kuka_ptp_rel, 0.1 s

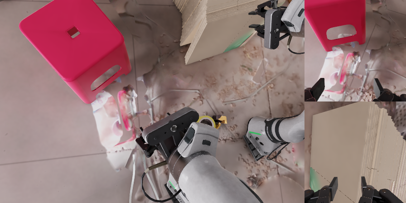R joints 66 -46 -56 -145 -69 132 -39, 520 -225 346, 55 -5 -83, 84 3 55, 47. L joints 8 -63 4 -162 -2 127 12, 350 319 402, 48 0 -88, -1 -100 0, 89. Camera 403 399 921, 1 -19 -98, -45 -88 17

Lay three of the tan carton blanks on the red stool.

R: PTP_REL {A1 -0.27, A2 0.25, A3 -0.85, A4 -0.01, A5 -0.71, A6 0.83, A7 0.89}
R: GRIP(46.5)
